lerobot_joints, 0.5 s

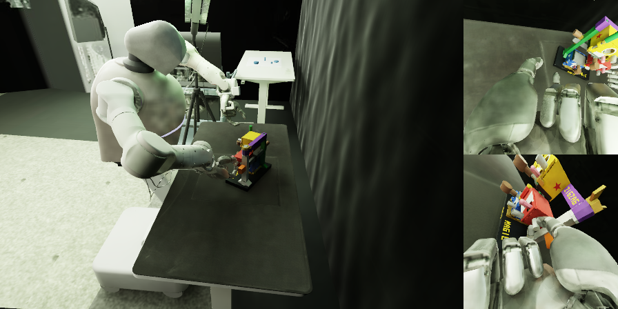R joints 85 -53 -27 114 50 -36 15, 413 -61 112, 57 82 -8, 7 5 100, 12, tips -47 -85 192, -45 -103 191, -28 -79 96, -7 -84 89, 10 -90 78. L joints 97 -78 -25 101 108 -49 -28, 423 268 177, 80 -46 -39, -58 -75 -32, 38, tips -46 70 196, -44 117 196, -25 77 97, -6 79 93, 13 85 83. Camera 473 -1095 816, -6 84 -53, 100 7 0
{"right_j1.pos": 84.7, "right_j2.pos": -52.9, "right_j3.pos": -27.4, "right_j4.pos": 113.7, "right_j5.pos": 49.6, "right_j6.pos": -35.9, "right_j7.pos": 14.6, "right_grip.pos": 13, "right_thumb_x.pos": -47.1, "right_thumb_y.pos": -84.6, "right_thumb_z.pos": 191.7, "right_index_x.pos": -45.4, "right_index_y.pos": -102.9, "right_index_z.pos": 191.1, "right_middle_x.pos": -27.6, "right_middle_y.pos": -79.5, "right_middle_z.pos": 96.2, "right_ring_x.pos": -7.1, "right_ring_y.pos": -83.6, "right_ring_z.pos": 89.0, "right_little_x.pos": 10.0, "right_little_y.pos": -90.1, "right_little_z.pos": 78.5, "left_j1.pos": 97.3, "left_j2.pos": -78.5, "left_j3.pos": -25.0, "left_j4.pos": 100.9, "left_j5.pos": 108.4, "left_j6.pos": -48.9, "left_j7.pos": -27.8, "left_grip.pos": 39, "left_thumb_x.pos": -45.8, "left_thumb_y.pos": 70.3, "left_thumb_z.pos": 196.1, "left_index_x.pos": -44.0, "left_index_y.pos": 116.9, "left_index_z.pos": 195.8, "left_middle_x.pos": -25.5, "left_middle_y.pos": 77.0, "left_middle_z.pos": 97.0, "left_ring_x.pos": -6.1, "left_ring_y.pos": 78.7, "left_ring_z.pos": 92.7, "left_little_x.pos": 13.0, "left_little_y.pos": 84.7, "left_little_z.pos": 83.5}

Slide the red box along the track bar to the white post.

{"right_j1.pos": 84.7, "right_j2.pos": -52.9, "right_j3.pos": -27.5, "right_j4.pos": 113.6, "right_j5.pos": 49.6, "right_j6.pos": -35.9, "right_j7.pos": 14.6, "right_grip.pos": 30, "right_thumb_x.pos": -50.7, "right_thumb_y.pos": -78.3, "right_thumb_z.pos": 194.9, "right_index_x.pos": -48.2, "right_index_y.pos": -109.5, "right_index_z.pos": 193.9, "right_middle_x.pos": -27.6, "right_middle_y.pos": -79.5, "right_middle_z.pos": 96.2, "right_ring_x.pos": -7.1, "right_ring_y.pos": -83.7, "right_ring_z.pos": 88.9, "right_little_x.pos": 10.0, "right_little_y.pos": -90.1, "right_little_z.pos": 78.5, "left_j1.pos": 97.3, "left_j2.pos": -78.5, "left_j3.pos": -25.0, "left_j4.pos": 100.9, "left_j5.pos": 108.4, "left_j6.pos": -48.9, "left_j7.pos": -27.8, "left_grip.pos": 42, "left_thumb_x.pos": -45.7, "left_thumb_y.pos": 70.6, "left_thumb_z.pos": 196.0, "left_index_x.pos": -43.8, "left_index_y.pos": 116.3, "left_index_z.pos": 195.7, "left_middle_x.pos": -25.5, "left_middle_y.pos": 77.0, "left_middle_z.pos": 97.0, "left_ring_x.pos": -6.1, "left_ring_y.pos": 78.6, "left_ring_z.pos": 92.8, "left_little_x.pos": 12.9, "left_little_y.pos": 84.9, "left_little_z.pos": 83.3}
